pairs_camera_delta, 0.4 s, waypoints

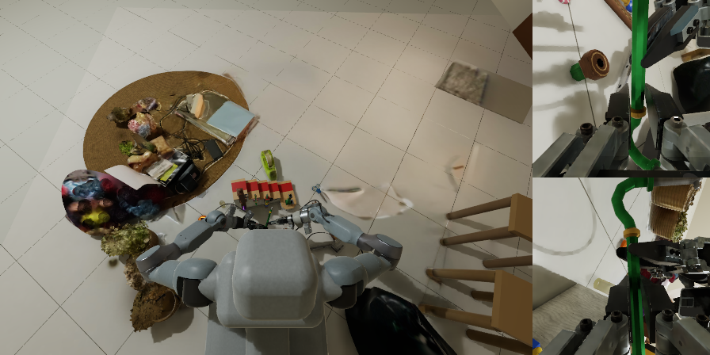R 12 267 1244, -90 24 36, -38 -8 -92, 10. L -1 291 1249, 90 23 37, 35 13 -93, 13. Camera 1453, 2 -41 -91

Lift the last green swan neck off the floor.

R: position x=+0 y=+1 z=+0 grip=+13 | L: position x=+0 y=+1 z=-1 grip=-13
